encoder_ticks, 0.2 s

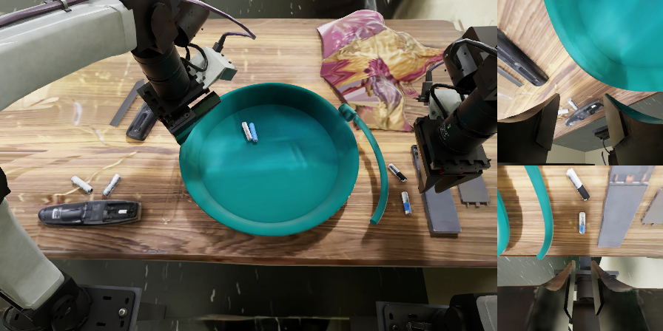R joints 5 89 64 -65 0 3, 225 -287 100, 0 0 -100, 4 -100 0, 22. L joints -25 109 89 -64 1 23, 320 170 108, 9 -5 -99, -74 -67 -3, 63. Camera 7 -1 599, 43 5 -90, 5 -100 -2
2109,3063,2772,1312,2046,2081,22,1761,3286,3059,1321,2055,2305,63

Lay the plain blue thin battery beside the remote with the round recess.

2109,3063,2772,1313,2046,2081,22,1716,3361,3147,1264,2076,2329,63
